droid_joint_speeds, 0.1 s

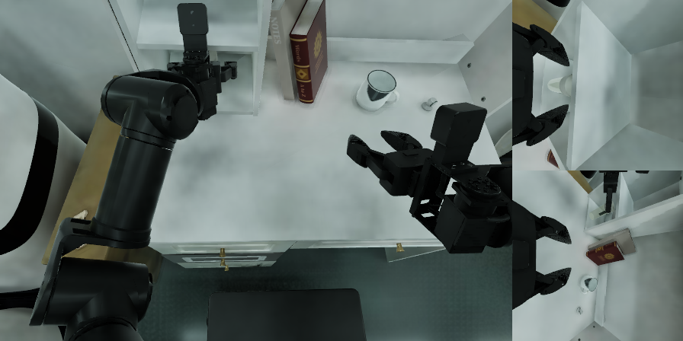R joints -43 -49 66 -139 -89 20 -79, 439 -76 229, 81 11 -57, 14 -99 1, 61. L joints -33 27 -16 -93 56 55 36, 668 260 173, 81 4 -59, 5 -100 0, 92. Camera 151 186 719, 40 -7 -91, -3 -100 6

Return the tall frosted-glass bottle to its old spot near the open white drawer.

[0.00, 0.00, 0.00, 0.00, 0.00, 0.00, 0.00, 0.33, -0.04, -0.01, -0.03, 0.08, -0.03, -0.03, -0.05, 0.00]
